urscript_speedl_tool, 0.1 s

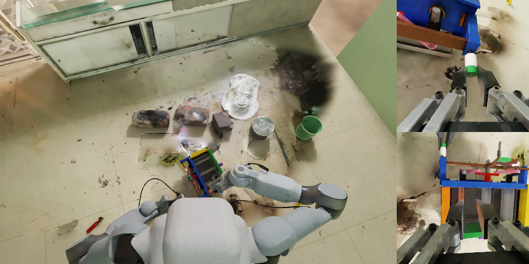R 99 1236 237, -35 93 9, -51 -26 82, 19. L -3 1393 153, 81 54 22, 44 -34 -83, 14. Camera 1509, 2 91 41, 100 -2 0

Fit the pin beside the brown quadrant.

speedl(in_tool([0.000, 0.000, 0.000, 0.00, 0.00, 0.00]), a=5) # right
rq_move(206) # right
speedl(in_tool([-0.002, -0.003, 0.006, 0.00, 0.00, 0.00]), a=5) # left
rq_move(254) # left
